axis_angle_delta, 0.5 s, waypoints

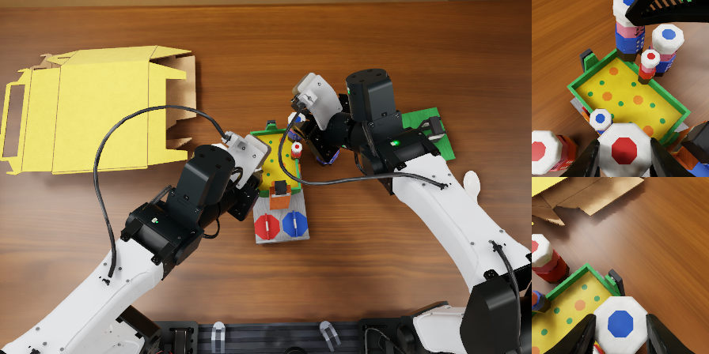R 372 -45 180, 48 58 -66, 77 -64 -1, 31. L 281 47 179, 59 -45 -66, -62 -79 -1, 31. Camera 28 21 917, 31 0 -95, -1 -100 0

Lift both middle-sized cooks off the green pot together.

right position: 0.2 -6.1 3.3; rotation: 0.15 -0.88 -0.46 2.6; gripper: 2.0
left position: -0.2 5.7 2.1; rotation: 0.21 -0.85 0.49 2.4; gripper: 2.0
